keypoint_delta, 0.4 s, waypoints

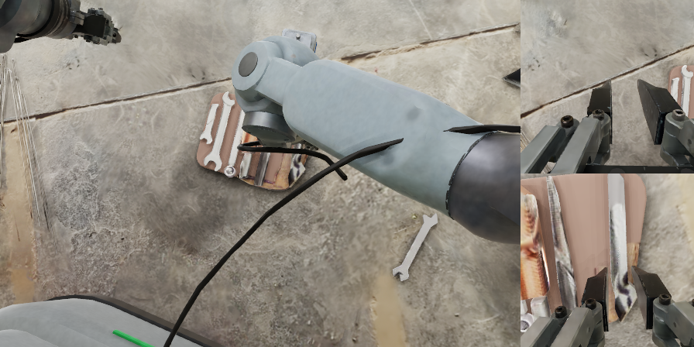R -51 821 197, 0 100 -1, 97 0 -22, 22. L -300 653 324, 6 97 25, 97 0 -23, 22. Camera 855, -13 97 19, 99 13 0

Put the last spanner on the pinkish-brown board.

R525466480502500501493501500 L500500500496500501505500499
